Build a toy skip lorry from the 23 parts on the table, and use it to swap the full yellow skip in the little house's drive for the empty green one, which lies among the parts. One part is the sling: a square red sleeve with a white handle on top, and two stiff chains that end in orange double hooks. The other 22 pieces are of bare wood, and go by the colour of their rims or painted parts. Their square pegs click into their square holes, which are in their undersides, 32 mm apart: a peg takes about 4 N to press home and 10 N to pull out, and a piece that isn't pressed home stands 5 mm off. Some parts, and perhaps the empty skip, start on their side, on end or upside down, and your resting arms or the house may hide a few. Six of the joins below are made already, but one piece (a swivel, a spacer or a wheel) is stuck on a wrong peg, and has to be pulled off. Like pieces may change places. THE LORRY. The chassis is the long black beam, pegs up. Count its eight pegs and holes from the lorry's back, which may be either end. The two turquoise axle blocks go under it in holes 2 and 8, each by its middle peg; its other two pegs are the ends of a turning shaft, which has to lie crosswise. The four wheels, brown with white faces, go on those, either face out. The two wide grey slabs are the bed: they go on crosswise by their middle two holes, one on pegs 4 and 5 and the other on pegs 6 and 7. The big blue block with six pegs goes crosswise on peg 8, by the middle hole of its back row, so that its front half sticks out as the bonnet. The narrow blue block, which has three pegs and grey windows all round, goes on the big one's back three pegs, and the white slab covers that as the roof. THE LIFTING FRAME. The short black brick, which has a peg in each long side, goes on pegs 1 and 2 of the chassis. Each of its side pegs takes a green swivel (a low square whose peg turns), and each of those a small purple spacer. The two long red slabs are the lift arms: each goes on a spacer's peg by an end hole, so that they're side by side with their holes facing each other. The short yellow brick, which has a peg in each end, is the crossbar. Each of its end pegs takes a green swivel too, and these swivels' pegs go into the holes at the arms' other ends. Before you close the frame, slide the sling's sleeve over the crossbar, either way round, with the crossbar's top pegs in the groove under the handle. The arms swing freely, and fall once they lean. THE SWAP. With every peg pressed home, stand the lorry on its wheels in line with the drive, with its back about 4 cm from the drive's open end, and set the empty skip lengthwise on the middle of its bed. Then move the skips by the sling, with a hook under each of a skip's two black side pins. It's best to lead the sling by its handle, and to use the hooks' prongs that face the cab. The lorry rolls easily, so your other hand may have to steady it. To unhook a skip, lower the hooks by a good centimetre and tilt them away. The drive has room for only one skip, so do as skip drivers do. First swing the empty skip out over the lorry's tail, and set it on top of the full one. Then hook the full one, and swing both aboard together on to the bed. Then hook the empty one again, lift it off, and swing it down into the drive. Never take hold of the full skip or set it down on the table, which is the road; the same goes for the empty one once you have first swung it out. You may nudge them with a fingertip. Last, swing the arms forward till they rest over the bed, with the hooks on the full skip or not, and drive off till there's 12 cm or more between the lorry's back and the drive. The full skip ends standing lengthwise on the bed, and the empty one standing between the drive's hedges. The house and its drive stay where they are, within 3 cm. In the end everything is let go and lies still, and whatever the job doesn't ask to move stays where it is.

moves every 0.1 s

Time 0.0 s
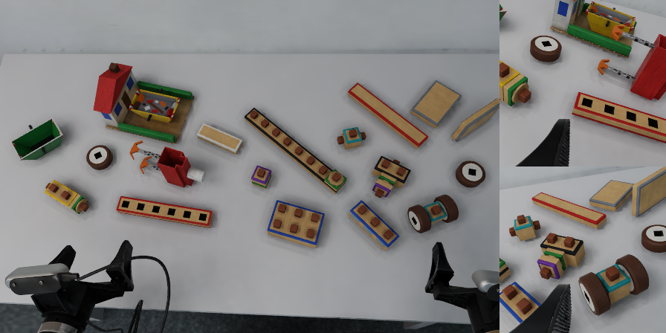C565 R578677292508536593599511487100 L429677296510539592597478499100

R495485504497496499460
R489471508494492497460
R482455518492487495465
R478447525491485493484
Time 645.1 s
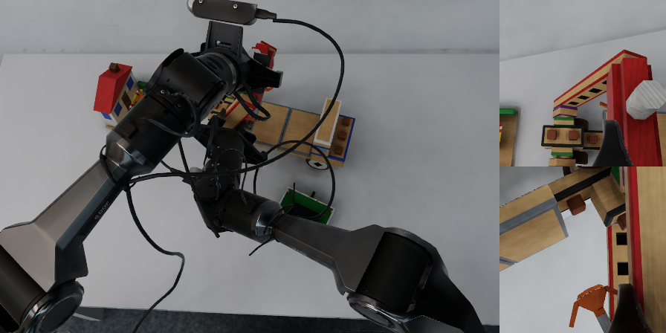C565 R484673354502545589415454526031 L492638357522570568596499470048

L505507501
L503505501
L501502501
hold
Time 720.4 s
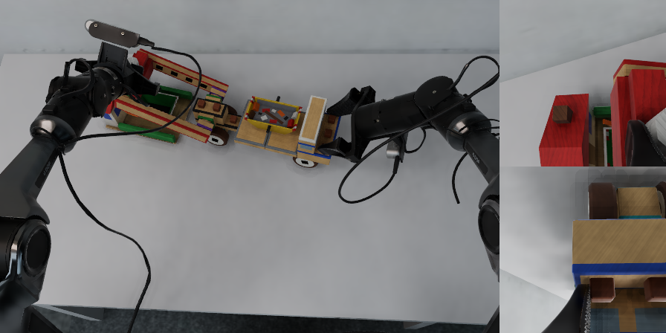C565 R527687353432571520471499404077 L436671381506569572594521472021

L514467497500500494490
L521458494498501489490
L527453492497501486490
L535454490497501485490
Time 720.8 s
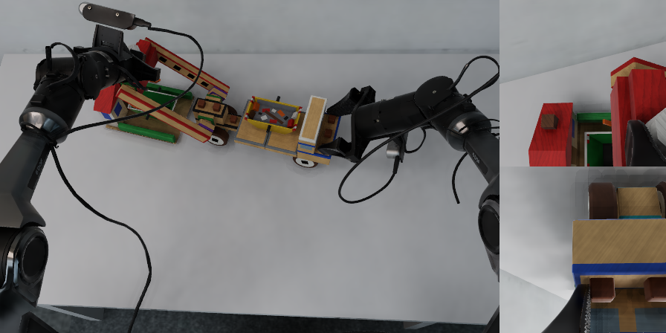C565 R527687353432571520471499404077 L441660380513570570595510472021

L540456488498501486490
L543463487499501490490
L546468486500500494490
L542476488500500496490
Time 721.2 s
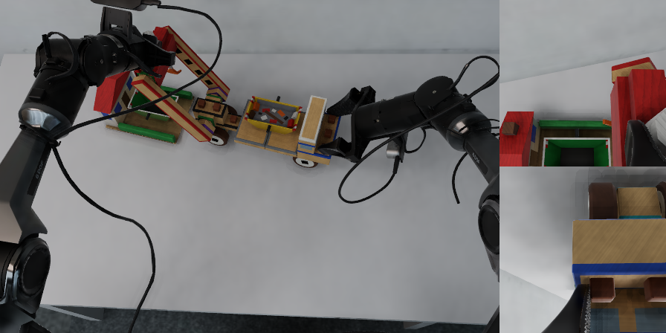C565 R527687353432571520471499404077 L452649377519570569596501472021

L542482487
L545486487
L543488487
L545493487
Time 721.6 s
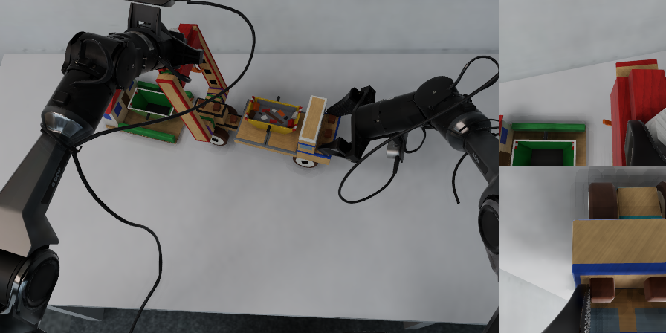C565 R527687353432571520471499404077 L464645373520569569596500472021

L546498487
L540500489
L539505489499500499490
L537508490499500498490
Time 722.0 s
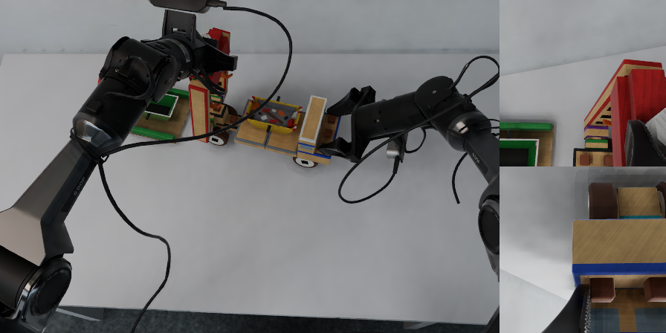C565 R527687353432571520471499404077 L477645369521569569596498472021

L534510491
L524508494
L519509495499500499490
L518509495
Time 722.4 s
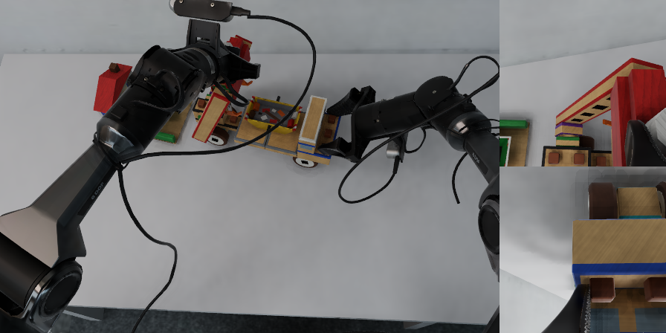C565 R527687353432571520471499404077 L484647367523569568596496472021

L517509496
L516510496
L515510496
L513509496500500500490
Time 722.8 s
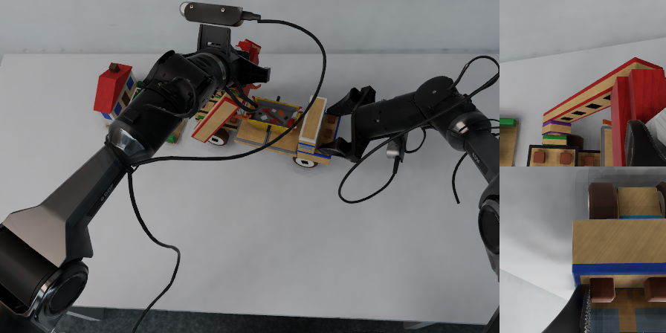C565 R527687353432571520471499404077 L488649366523569568596495473021

L512509496
L511509497
L511509497
L509507497
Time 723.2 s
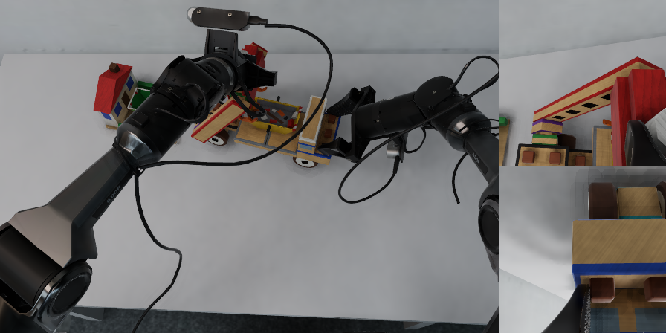C565 R527687353432571520471499404077 L491650365523569568596494473021

L506506497
L504504498
L504504498
L503504498
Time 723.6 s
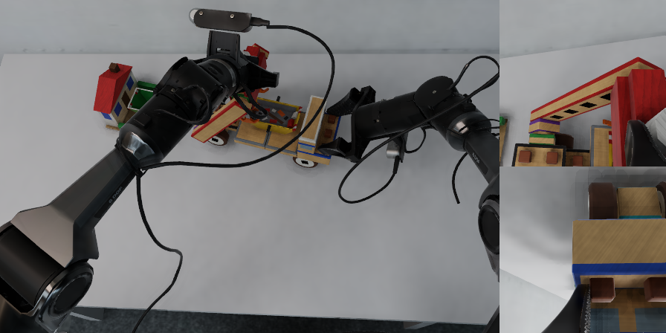C565 R527687353432571520471499404077 L491651365523569568596494473021

L503504498
L503503499
L502503499
L501502499
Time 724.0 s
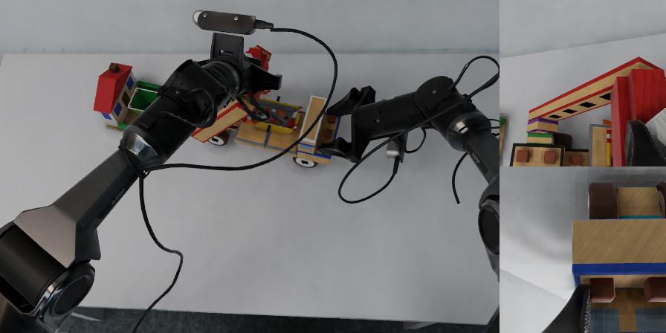C565 R527687353432571520471499404077 L492651365523569568596495472021

hold
hold
hold
L502502500500500503490
L505503499501500506490
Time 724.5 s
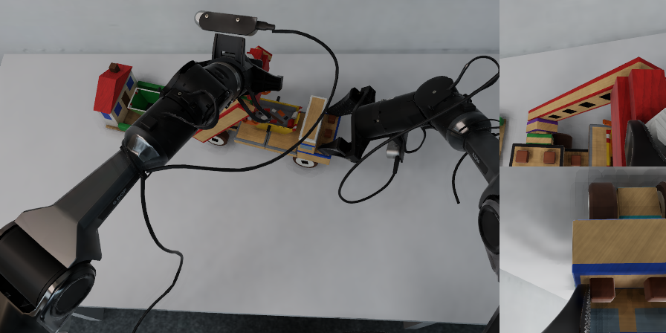C565 R527687353432571520471499404077 L493652364523569568596496472021

L506504498502500508490
L506503499502499509490
L505502500503499510490
L504501500503499510490
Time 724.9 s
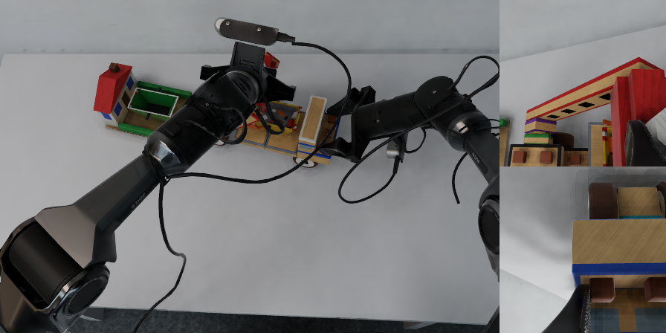C565 R527687353432571520471499404077 L497655363517569570595506471021

L503500500503499510490
L503500500503498511490
L502499500503498511490
L502499500504498511490
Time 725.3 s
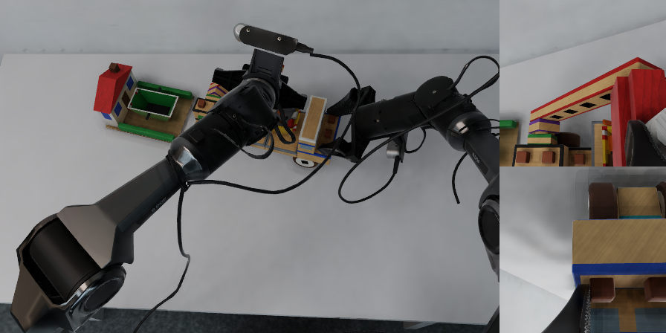C565 R527687353432571520471499404077 L499657362510569572594517471021

L501499500504499511490
L501499500504499511490
L501499501503498510490
L501499501503498509490
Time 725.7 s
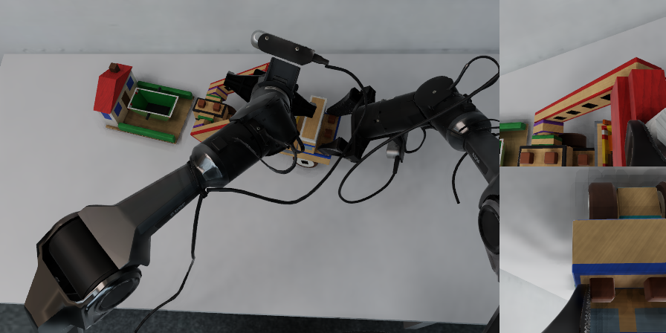C565 R527687353432571520471499404077 L502659361503567574592527471021

L501499501503498507490
L500499500502499504490
L500499501502499502490
L501500501
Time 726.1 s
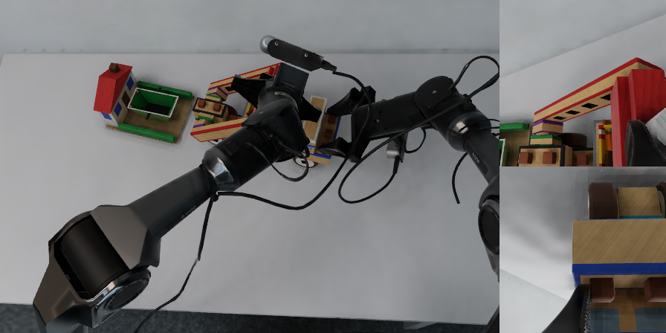C565 R527687353432571520471499404077 L503660361501566575591531472021

L502502500
L502504500
L502505500501499502490
L503505500501499503490
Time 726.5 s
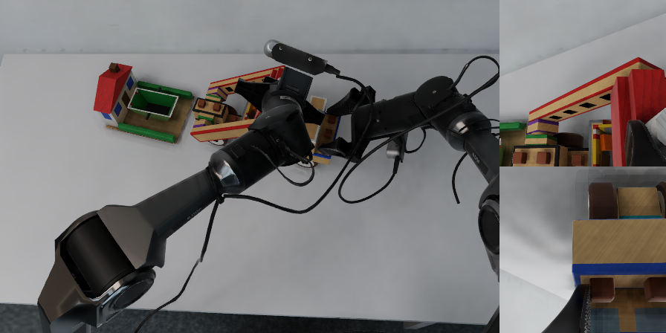C565 R527687353432571520471499404077 L505662361500566575591531473021

L501503500
L501502500501499505490
L501500500502499507490
L499499501502499506490
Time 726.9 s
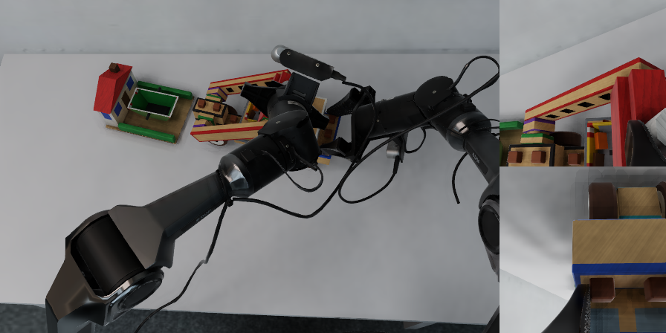C565 R527687353432571520471499404077 L506664360498565576590535473021

L500501501502499506490
L501503501502499505490
L501503501502499505490
L500502501501499503490
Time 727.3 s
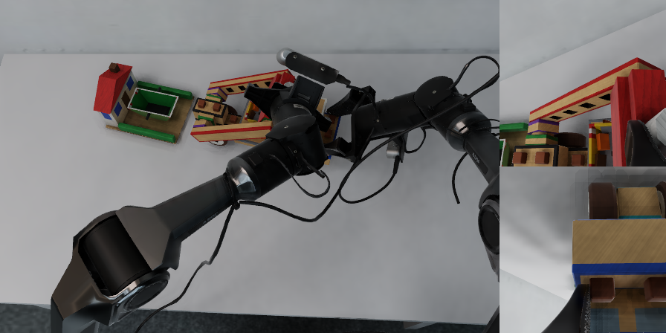C565 R527687352432571520471499404077 L507664360495563577589539474021

L500502501
L500502501
L499502501
L499502501
hold
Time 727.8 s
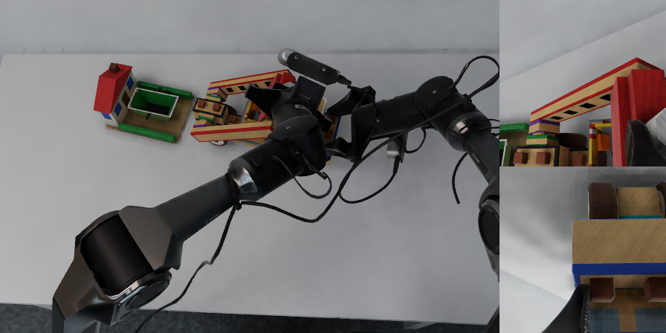C565 R527687352432571520471499404077 L507664360494563577588539475021

hold
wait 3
L499499500
L499498500
L499498499500500500528
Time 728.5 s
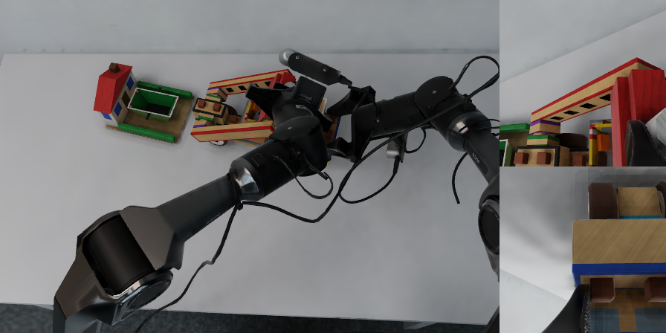C565 R527687352432571520471499404077 L507665360494563577588540475024

L499498499500500500527
L499498499500500500520
L499497499
L499496499
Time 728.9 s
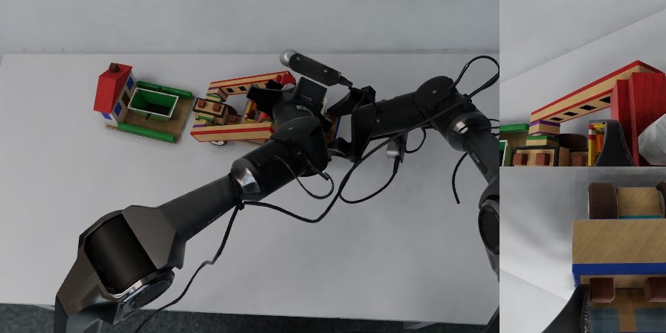C565 R527687352432571520471499404077 L507665360494563577588540474046

L499496499
L499496499
L500491492
L501485486
L500479478
L499477472
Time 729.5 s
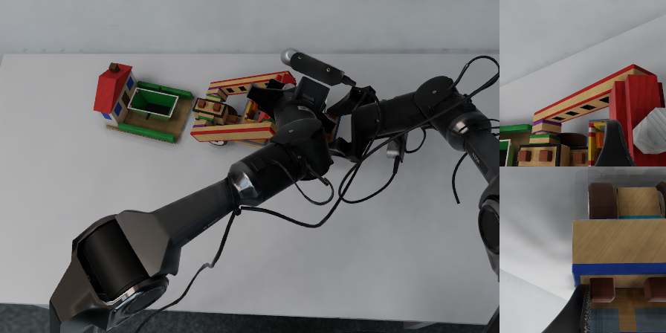C565 R527687352432571520471499404077 L508660357495562579588539475046

L484481476497499500500
L469486482494498500500
L459489487493498499500
L468494492495498500500
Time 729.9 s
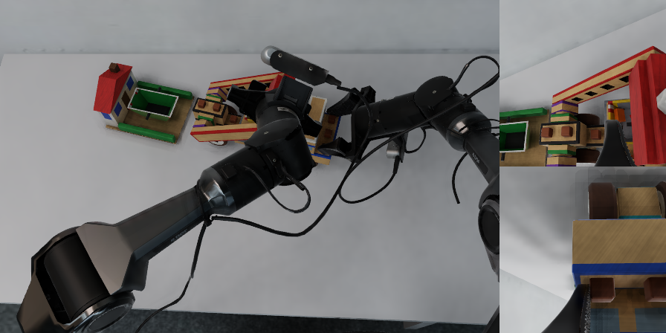C565 R527687352432571520471499404077 L500653352495565576589537474046

L467496491495499500500
L464497489494499499500
L461496487494499498500
L469496491495499498500
